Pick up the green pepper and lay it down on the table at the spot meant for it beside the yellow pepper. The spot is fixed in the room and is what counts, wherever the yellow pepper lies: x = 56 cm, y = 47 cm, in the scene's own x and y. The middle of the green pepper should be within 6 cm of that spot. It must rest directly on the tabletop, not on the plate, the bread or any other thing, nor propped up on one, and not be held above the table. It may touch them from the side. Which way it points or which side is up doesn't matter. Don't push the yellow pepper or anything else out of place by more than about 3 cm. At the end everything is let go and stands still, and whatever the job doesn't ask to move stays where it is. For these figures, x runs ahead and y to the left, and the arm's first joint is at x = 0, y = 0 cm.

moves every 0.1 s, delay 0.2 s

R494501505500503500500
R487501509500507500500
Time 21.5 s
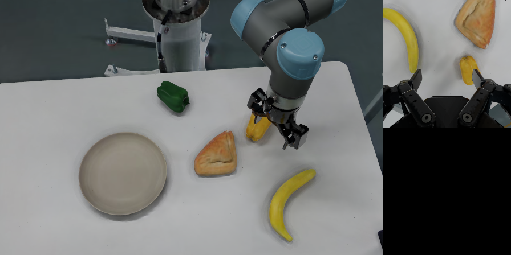C563 R551708351503600497566496425088

R471502521500515500500
R460501529500520500500
R447503539501528500500
R443502541501532500500
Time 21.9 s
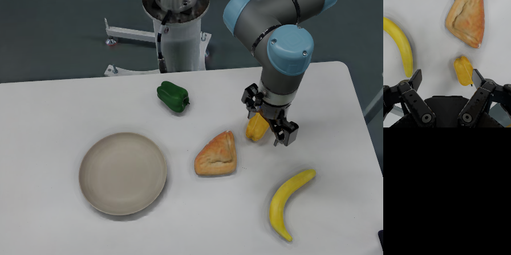C563 R542710358502600498554497416088

R440503543501537500500
R440503543500538500500
R440505543500539500500
R440507543501539500500
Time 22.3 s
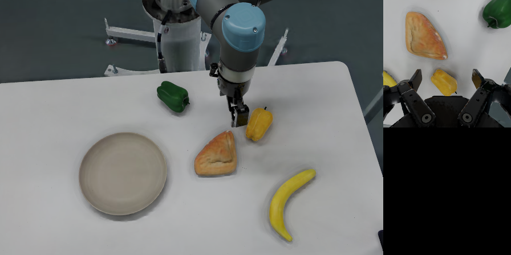C563 R521711373501600498514498401088

R442511542501537500500
R444514541501536500500
R455518534500531500500
R465520526500527500500
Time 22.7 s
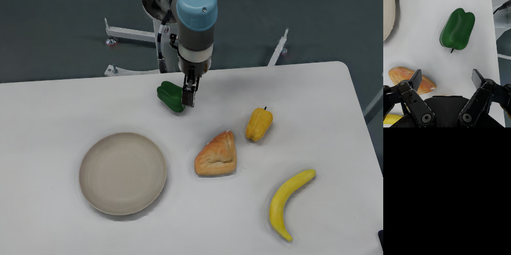C563 R500715388500600500467500406088

R481518513500518500500
R490513506500513500500
R498506501500506500500
R499503501500503500500
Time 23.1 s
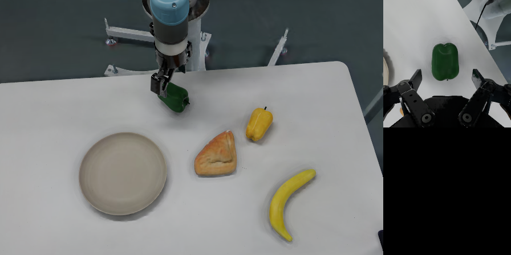C563 R491722394500600500443500418088

hold
hold
R500505500
R501509501501501500500
R501520501
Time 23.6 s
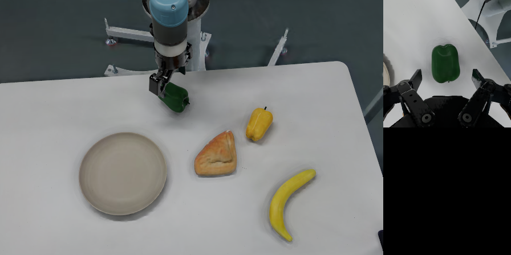C563 R491723395500600500441500419088

R501527501
R500532501
R500530500
R500523500
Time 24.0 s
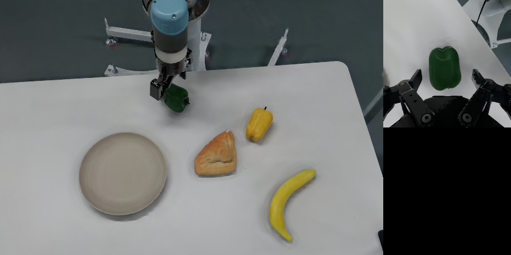C563 R491731395500600501441500420088

R500518500
R500510500
R500508500
R500504500500500499460
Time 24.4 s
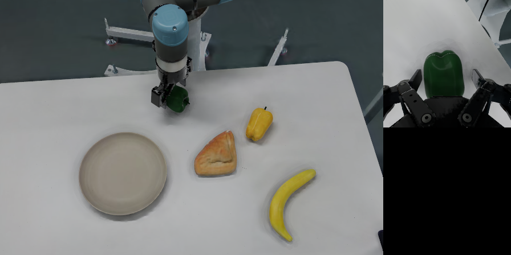C563 R491738395500600501441500420088

R500503501500500499460
R500501500500500500460
R500500500500500500460
R500500500500500500460
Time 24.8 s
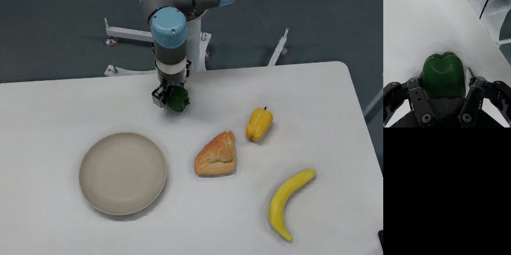C563 R491739395500600501441501420056

R500500500500500500460
R500500500500500500460
R500500500500500500460
R500492500
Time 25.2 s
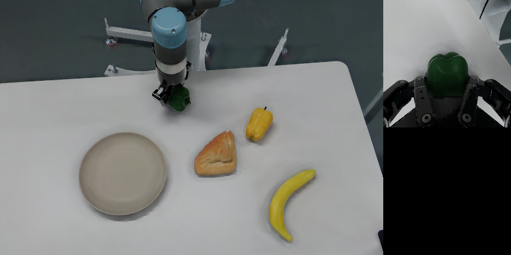C563 R491739395500600501441501420055

R500484500
R503464498
R506451496
R521444487499497500490
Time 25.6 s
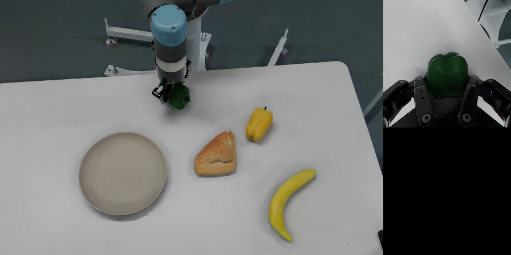C563 R491735395500600501441501420055

R533448480499494500490
R549462470499491500490
R556474466500491500490
R562488462500490500490
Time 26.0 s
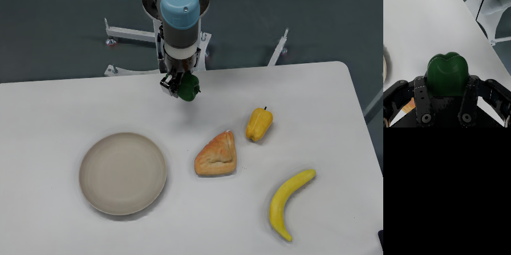C563 R501716389500600500445500416055

R564493461500491500490
R564499462500490500490
R564499462500491500490
R564501462500490500490
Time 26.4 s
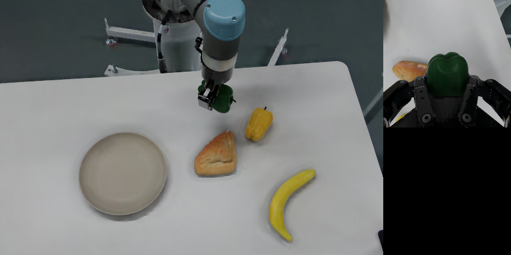C563 R523713375500600500455500410055

R564501461500491500490
R564509462500490500490
R562515463500491500490
R553532469500494500490
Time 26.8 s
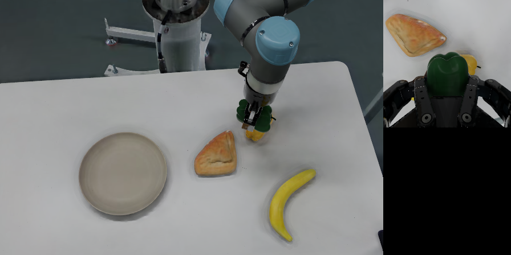C563 R546714362500600500466500406055

R544542474
R526549485
R515546491
R504536498
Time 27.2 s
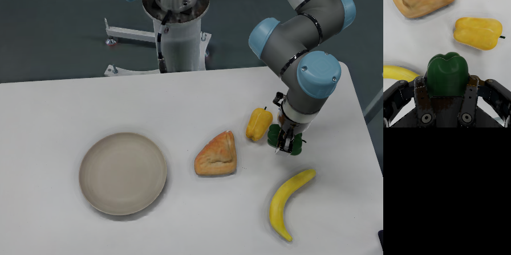C563 R563727352500600500471500404055

R502527500
R500515501
R500511501
R501505500
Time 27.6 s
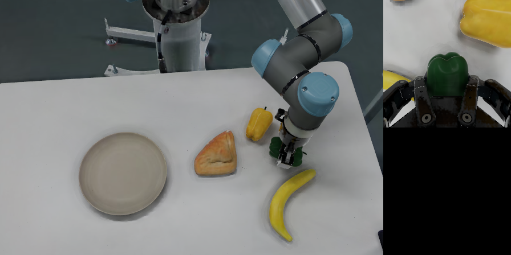C563 R564738351500600500471500404055

R501503500
hold
hold
R501500500500500500534
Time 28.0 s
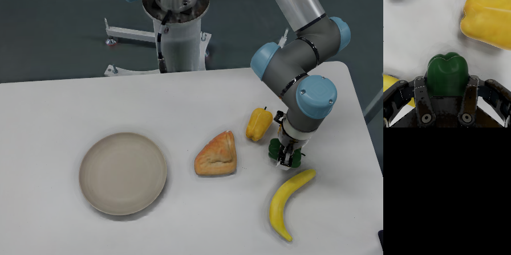C563 R564739352500600500471500404055

R501499500500500500534
R500499500500500500534
R500498500500500500524
R500492500500500500512
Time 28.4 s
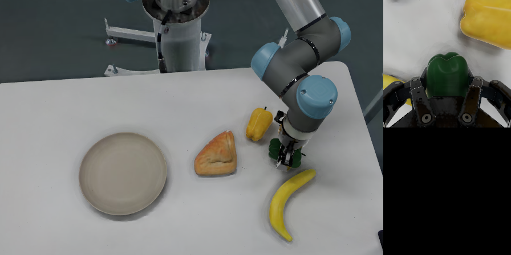C563 R564739352500600500471500404076

R500485500
R500465500
R500451499
R500442499
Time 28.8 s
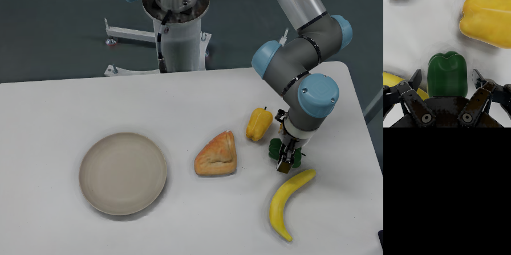C563 R564735352499600501471501404088

R500446500
R500459500
R500471500
R500486500
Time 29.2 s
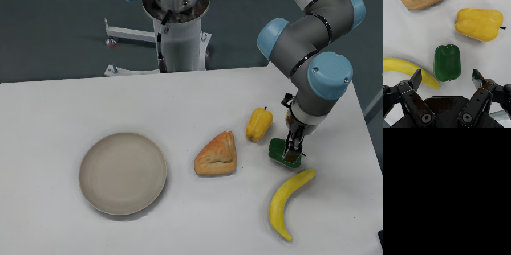C563 R564717352500600501471500404088

R500492500
R500497500
R500497500
R500497500
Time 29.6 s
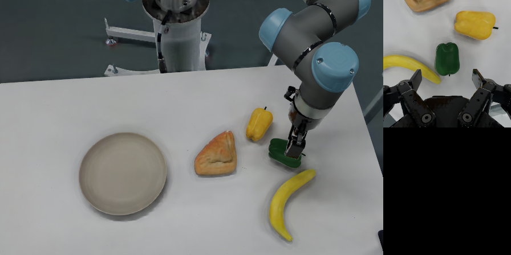C563 R564714351500600501471500404088

R500497500
R500498500
hold
hold
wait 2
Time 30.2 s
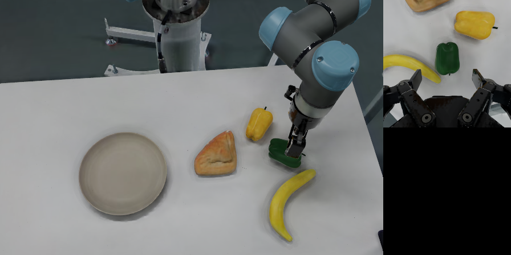C563 R564713351500600500471500404088

hold
hold
hold
hold
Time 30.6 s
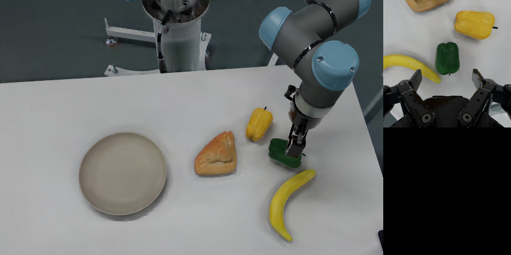C563 R564713351500600500471500404088

hold
hold
hold
hold
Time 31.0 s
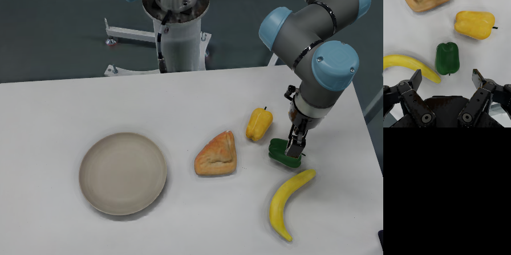C563 R564713351500600500471500404088

hold
hold
hold
hold
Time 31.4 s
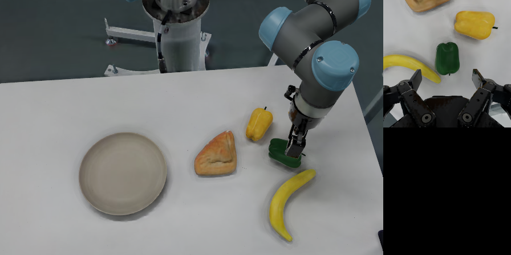C563 R564713351500600500471500404088

done
